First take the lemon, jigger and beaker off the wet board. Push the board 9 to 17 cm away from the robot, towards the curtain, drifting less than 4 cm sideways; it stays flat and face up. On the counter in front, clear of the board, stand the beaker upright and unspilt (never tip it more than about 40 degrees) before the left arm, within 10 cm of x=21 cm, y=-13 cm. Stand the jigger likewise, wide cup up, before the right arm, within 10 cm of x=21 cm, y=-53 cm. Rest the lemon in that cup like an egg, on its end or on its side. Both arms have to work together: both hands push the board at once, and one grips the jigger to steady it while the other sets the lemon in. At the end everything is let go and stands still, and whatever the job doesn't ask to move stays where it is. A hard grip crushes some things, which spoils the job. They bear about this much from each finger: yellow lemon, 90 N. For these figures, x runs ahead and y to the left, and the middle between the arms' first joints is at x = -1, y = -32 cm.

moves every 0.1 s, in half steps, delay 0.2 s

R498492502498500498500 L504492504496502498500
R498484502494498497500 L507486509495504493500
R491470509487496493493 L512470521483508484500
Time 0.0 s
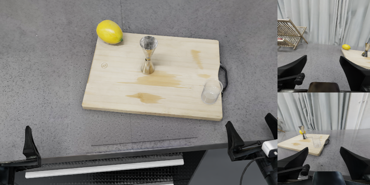C558 R565660329476508597597509523100 L424653318486495599599498514100

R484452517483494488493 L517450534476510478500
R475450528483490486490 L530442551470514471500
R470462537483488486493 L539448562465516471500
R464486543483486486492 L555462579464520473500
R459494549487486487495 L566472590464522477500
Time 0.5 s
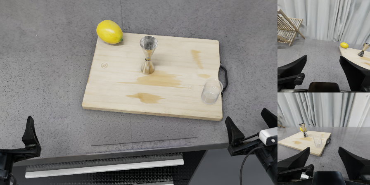C558 R563658331473521594596507526089 L427649323492513599599490509100

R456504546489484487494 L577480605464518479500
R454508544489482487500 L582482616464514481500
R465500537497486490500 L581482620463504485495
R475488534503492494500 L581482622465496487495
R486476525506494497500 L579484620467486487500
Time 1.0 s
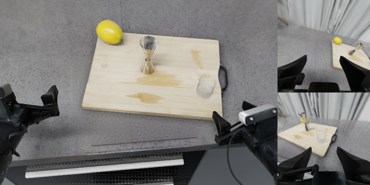C558 R555664338467538586594504534079 L441648342509542590597476501099

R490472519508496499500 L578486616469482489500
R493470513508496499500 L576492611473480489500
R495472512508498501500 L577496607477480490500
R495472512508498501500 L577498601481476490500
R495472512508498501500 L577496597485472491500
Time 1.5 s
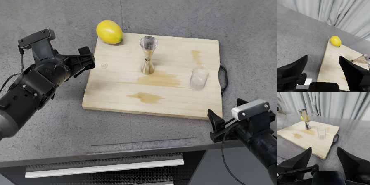C558 R554665340466540585593502536079 L458651368507563577594470516095

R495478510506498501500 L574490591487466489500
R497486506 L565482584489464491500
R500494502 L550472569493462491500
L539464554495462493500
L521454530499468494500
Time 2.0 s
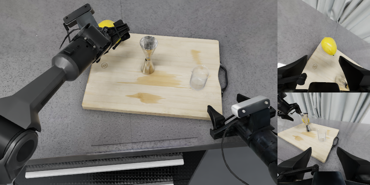C558 R553661341466537586593500537079 L476660391498574567587468538095

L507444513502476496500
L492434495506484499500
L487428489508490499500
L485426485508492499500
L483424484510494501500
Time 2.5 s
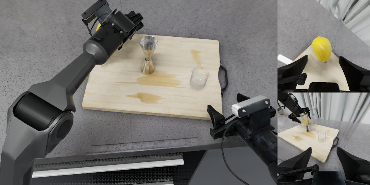C558 R553661341466537586593500537079 L482665399490578561580469552095

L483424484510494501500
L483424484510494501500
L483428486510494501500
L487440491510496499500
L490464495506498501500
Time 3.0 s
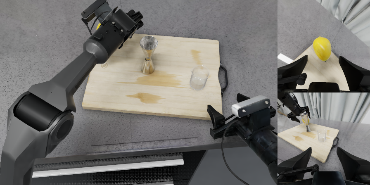C558 R553661341466537586593500537079 L482662398489578561578469554095

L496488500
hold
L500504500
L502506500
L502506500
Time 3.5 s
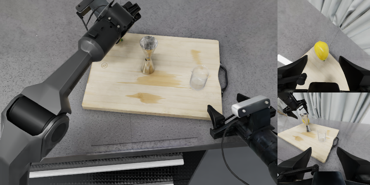C558 R553661341466537586593500537079 L480655397488576564577467554095

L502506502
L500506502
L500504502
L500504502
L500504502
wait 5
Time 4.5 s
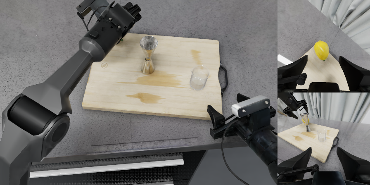C558 R553661341466537586593500537079 L481656397488576564578467554095

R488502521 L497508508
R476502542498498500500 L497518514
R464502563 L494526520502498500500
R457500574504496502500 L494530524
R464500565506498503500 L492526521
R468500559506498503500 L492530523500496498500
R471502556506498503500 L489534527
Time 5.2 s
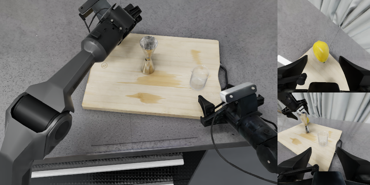C558 R547663351464540584592501539079 L481659400488576564578467553095

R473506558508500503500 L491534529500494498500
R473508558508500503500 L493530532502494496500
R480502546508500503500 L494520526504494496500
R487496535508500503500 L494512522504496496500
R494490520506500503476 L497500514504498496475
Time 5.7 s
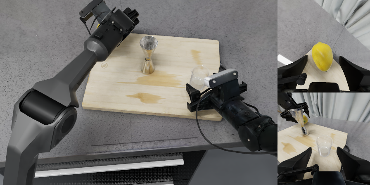C558 R541668362464540584592501540079 L479667404486577562577469556095

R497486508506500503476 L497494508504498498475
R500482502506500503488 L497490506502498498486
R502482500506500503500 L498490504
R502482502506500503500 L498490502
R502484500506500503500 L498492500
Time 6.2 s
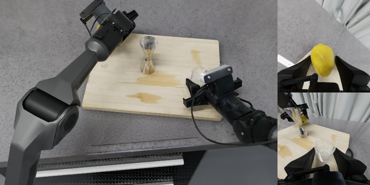C558 R540669365463540584592500540056 L478669407486576563576468556070

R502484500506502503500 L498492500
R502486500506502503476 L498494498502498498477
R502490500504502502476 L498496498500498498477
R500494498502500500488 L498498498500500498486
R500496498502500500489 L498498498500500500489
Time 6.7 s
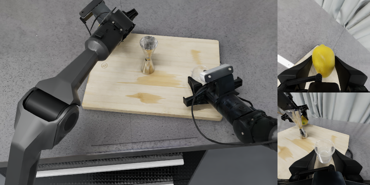C558 R540668366463539585592501540044 L478669407486576563576467556060

R500496498502500500489 L500498498500500500489
L500498498500500500489
hold
hold
R500492496 L500484498
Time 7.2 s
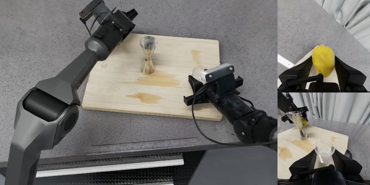C558 R540667366463538585592501539044 L478669407486576563576467556059

R500482496 L500470498502500498490
R503470492 L500450496
R503464492 L503434494
R500470496 L502442496
R500484500 L504460498
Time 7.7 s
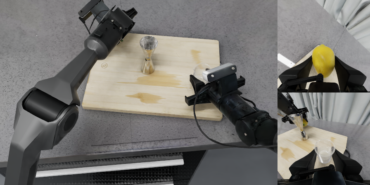C558 R541664365463537585592501539044 L478667406485577562575468558059

R500494502 L504478500
R498496504 L506484503
R498496504 L506486503
R498496504 L506486503
R498498504 L506490503
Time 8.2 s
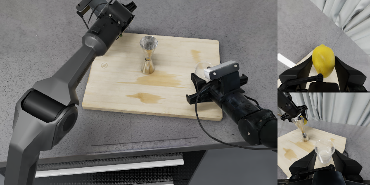C558 R541662364463537585592501539044 L478662405485576563575467558059

L504494502
L504496500
hold
hold
hold
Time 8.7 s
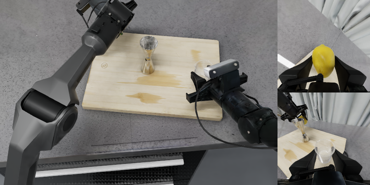C558 R541661364463537585592501539044 L478660406486576564575466557059

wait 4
R488500495500494500490 L502500500500504500490
R475500490500490500490 L502500498500506500490
R438498472502478502490 L502500496500512502490
R407496459504468502490 L503502494500516502490
R380492447506460503490 L503502492502520500490
R367488442508456505490 L501502492502522500490
R359486441509456507490 L499502492502522500490
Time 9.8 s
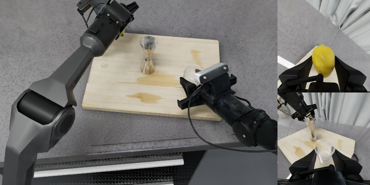C558 R530661360453537580586501551044 L479660404490576564579467551059

R359488443511458509490 L499502492500522500490
R359492443513460513490 L501504494500522498490
R360494445515462515490 L503504494500522498490
R360494445514464517490 L502504496500518498490
R360492445514466519490 L502504498500512498490
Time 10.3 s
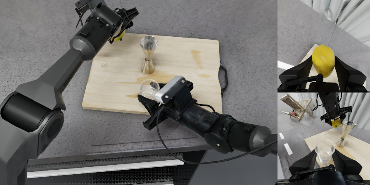C558 R501662348429532563567501575044 L480660401500576565587468538059

R359488443511468515490 L502504502500506496490
R361486441507470511490 L502504504
R363486437498470496490 L501506506
R367488436493472483490 L501506506
R402504449492480481490 L501504506
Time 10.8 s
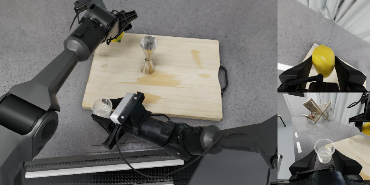C558 R471665337414525545547501588044 L480660400504576565589469532059

R437518460493486483490 L502504504
R472518477497492494490 L500504502
R491510491 L500504502
R498492496
R502490496
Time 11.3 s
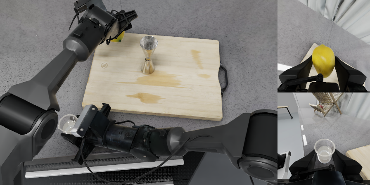C558 R454672328414538533537501593044 L480660401505576565589467532059

R504490496
R506490497
R507492495
R507492495
R509490495
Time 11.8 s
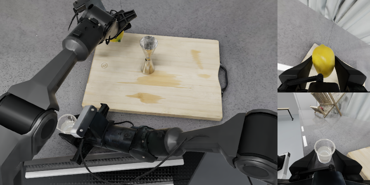C558 R453672329413536534536501593044 L480660401505576565588467532059

R509490495
R509492495
R508492497
R506492497
R504494498
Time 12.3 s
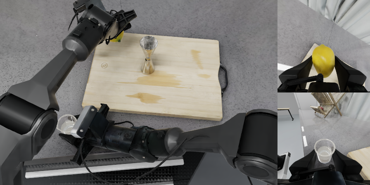C558 R453672328413536533536502593044 L480660401505576565588467532059

R502494500
R500494500
R500494502
R498494502
R498494502
R498494502
R498494502
R498494502
R498494502
R498496502
R498496500
R498496500
R498496500
R500496502
R500496500
R500498500500500500514
R500498500502500500509
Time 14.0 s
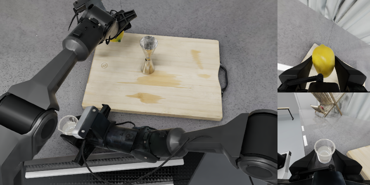C558 R454672328413537533536502593044 L480660401505576565589467532059

R500498500500500500527
R500502500500500500520
R500502500500500500511
hold
hold
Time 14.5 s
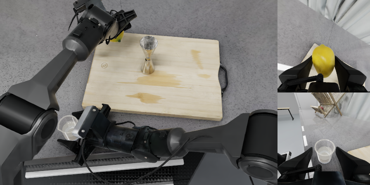C558 R454672328413536533536501593073 L480660401505576565589467532059

hold
R506500499
R514498495
R535492489
R554490483500502500500
R578484485505504509500
R595480493508506519500
R608478526510516521494
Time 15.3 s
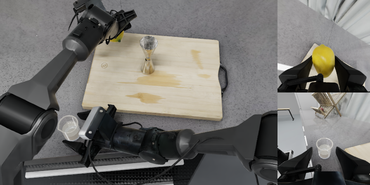C558 R460669326412535533536501593073 L480660401505576565589467532059

R613478557510524521494
R607484582507532513494
R604490596503536506500
R599496603500536498500
R599500605497538494500
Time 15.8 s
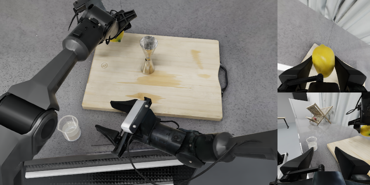C558 R480662334414520547548501588066 L480660401505576565588467532059

R599506605493538489495
R599512601487538485495
R595514601485536485500
R589508599485534485500
R567510576487526489500
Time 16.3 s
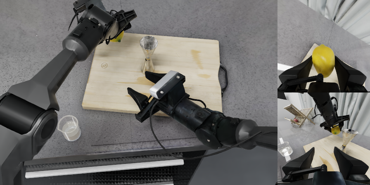C558 R501657356430522568570501571061 L480660401505576565588467532059

R547514553487518491500
R524518528491510493500
R509520513493504493500
R501520506494502495500
R501518506494502495500
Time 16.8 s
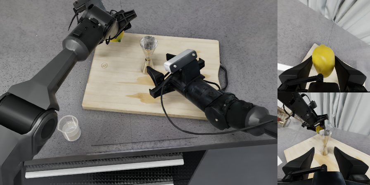C558 R512656368443528577580501560061 L480660401505576565588467532059

R501518506
R500518504
R500516504
R500516504
R500514502
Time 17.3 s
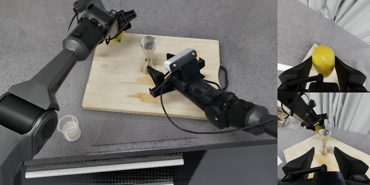C558 R512656368443530577581501559061 L480660401505576565588467532059

R500512502
R500506500
hold
hold
hold
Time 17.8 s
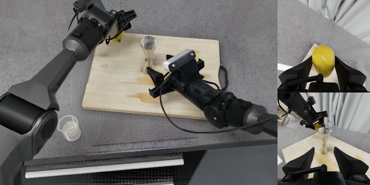C558 R512658369444531577581501559061 L480660401505576565588467532059

R491506515
R479510528
R470512543
R466510547504500502500
R472502540506500505500
R477496530506500505500
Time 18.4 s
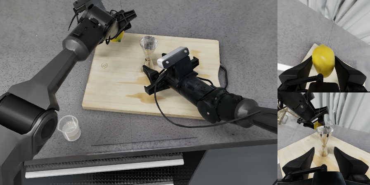C558 R509661373444533576581501559061 L480660401505576565588467532059

R482492526506500505500
R488488517504500504472
R493484509504500504472
R498482502504500502484
R500482500
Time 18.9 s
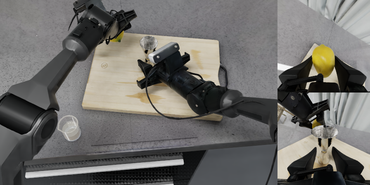C558 R505664379444533576581501559041 L480660401505576565588467532059

R500484500
R500484500
R500486500
R500488500504500502476
R500488498504500502476
R500488498504500502489
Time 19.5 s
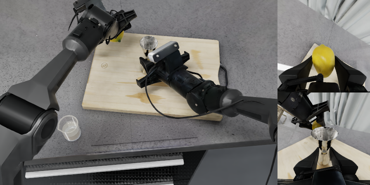C558 R505664379444533576581501559026 L480660401505576565588467532059

R500490498502500502491
R500492500502500502491
R500494500502500502491
hold
hold
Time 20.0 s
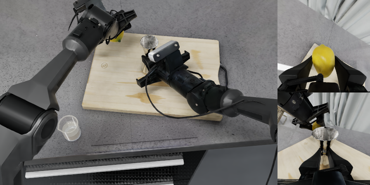C558 R505663379444532577581500559019 L480660401505576565588467532059

R502490498
R502482496
R505474492
R507470491
R505478494
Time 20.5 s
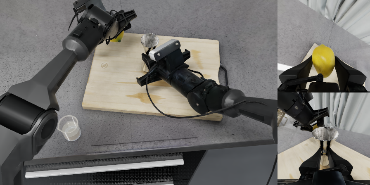C558 R505660379444530577581501559019 L480660401505576565588467532059

R500490498
hold
hold
hold
hold
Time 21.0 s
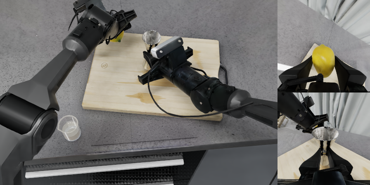C558 R506657378444530577581501559019 L480660401505576565588467532059

hold
hold
hold
hold
hold
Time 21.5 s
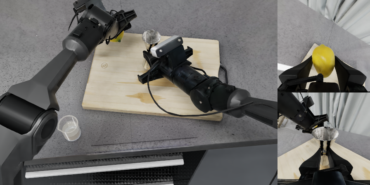C558 R506656378444530577581501559019 L480660401505576565588467532059

R509502491498500498490 L511496491502506502490
R518504482496500498490 L520490484502512502490
R542508454491500493490 L548476460502530504490
R565512430487502491490 L572460440504546504490
R588516412485506489490 L593446422506560505490
R601518405483508488490 L606440413508568505490
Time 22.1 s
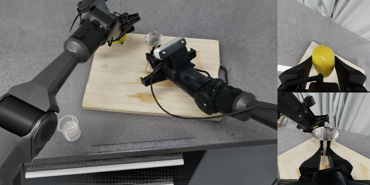C558 R509656374444533576581501559019 L484659398509576564592468524059

R611520406485512489490 L611440408508570505490
R619524410485514491490 L611442406508570505490
R616528412485516491490 L611448402506570503490
R616532412485520493490 L612446400506568501490
R616538416490524495490 L612442398508568497490
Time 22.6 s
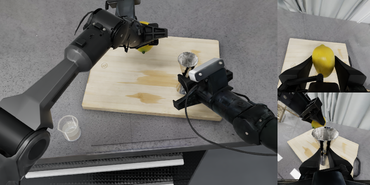C558 R530654355451540578585501553019 L505648381535574557594473478059

R620544419494528497490 L612440394508568497490
R613556430504532500490 L612442394509568495490
R606566441512534503490 L614444394507568493490
R574576465508526503490 L618466396505568490490
R546580482502518500490 L620486398503568490490
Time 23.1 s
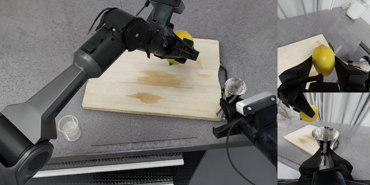C558 R554655337465534587593501537019 L527636363557571541573478436059

R520568496496508498490 L622508399501568488490
R510558503494504497490 L622518399501568486490
R503546506492502497490 L624526397499566484490
R501542506490502497490 L624528395500566482490
R501536506488502497490 L596530414495550484490
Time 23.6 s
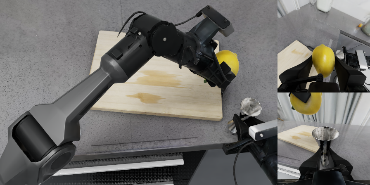C558 R562663333473526592596501528019 L549636345572567516536483408059

R502536504488502497490 L568530432493536485490
R502534504488502497490 L538522453489520487490
R499524506490500495490 L528524460487514491490
R499518508492500495490 L521528466485510493490
R499512508494500497490 L515528467482508494490
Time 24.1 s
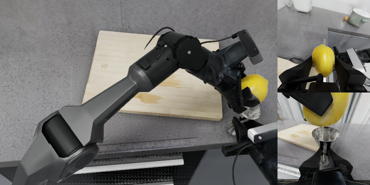C558 R562666333473527592596502528019 L563642336578563500510487401059

R499508508 L513526465480506496490
R499500506 L511522465480506496490
L509522463480506498490
L509522463480506500490
L509522463480506500490
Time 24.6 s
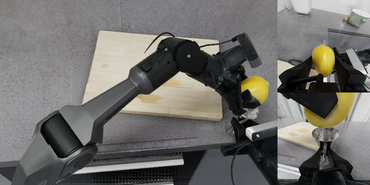C558 R562668333474530592596502527019 L564644337579561500509489401059

L510522461478506500490
L510522461480506500490
L510520461480506500490
L507520463480508502490
L507520463482508502490
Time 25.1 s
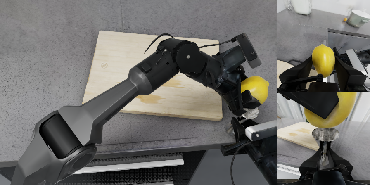C558 R562668334474530591596502527019 L564644337580560500509488401059

L507520465484508503490
L507520465484508503490
L507518467486508503490
L507518468488508505490
L505520472489506505490
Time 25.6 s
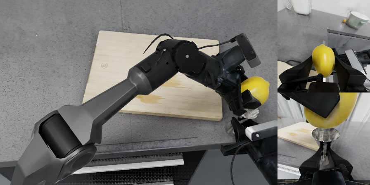C558 R562668334474530592596502527019 L565644336581559499509485401059

L499520486491504505490
L495512508
L495510514
L495508514
L495508512
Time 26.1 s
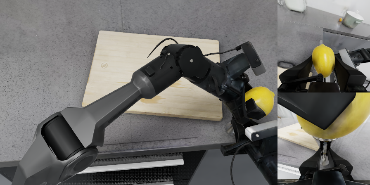C558 R562668334474530592596501527019 L566645330580559492505480402059

L495508512
L495508512502498502514
L495510512502498502509
L495510512502498502521
L497484516504496496515
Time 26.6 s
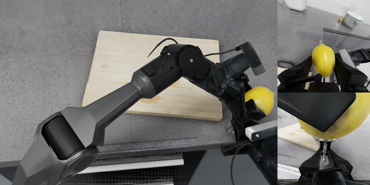C558 R562668334474530592596501527019 L566648330579561490505478402065

L501460514507496491509
L501458508507496491500
L501462506507496491500
L502470504505498492500
L496476502502498496500
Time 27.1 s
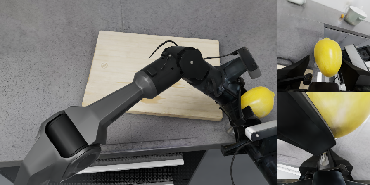C558 R562668334474530592596501527019 L565651331577563490506478403083

L488480501
R500500500498500500514 L466474499502496500500
R500502500498500500509 L446468497506496505500
R500504500498500500527 L415482486513494513486
R502514496496500498520 L393500480522492520486
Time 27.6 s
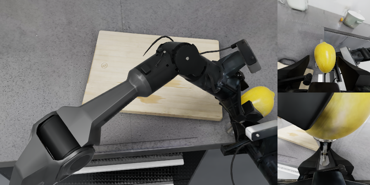C558 R562667334473529592596501527025 L563644331579561493507480402083

R503516488494500497511 L377528481528492529478
R506512478494500497500 L375546487529490531485
R510508461490498497500 L375568503527488535482
R511502445486498497500 L376582515525486538489
R506506432477492492494 L377592527518484540483
